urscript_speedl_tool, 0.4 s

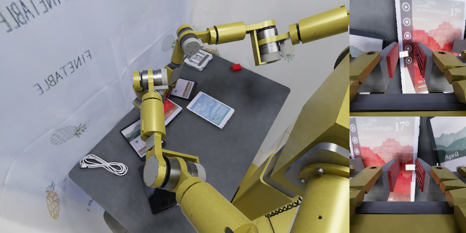R -52 834 658, -26 96 -10, 60 24 77, 25. L -121 835 570, -1 95 31, 65 -23 73, 26. Camera 876, 0 84 54, 100 0 0

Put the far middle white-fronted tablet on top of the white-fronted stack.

speedl(in_tool([-0.037, 0.027, -0.030, -0.07, 0.02, -0.02]), a=5) # right
rq_move(181) # right
speedl(in_tool([-0.037, 0.039, -0.015, -0.02, 0.01, 0.00]), a=5) # left
rq_move(181) # left
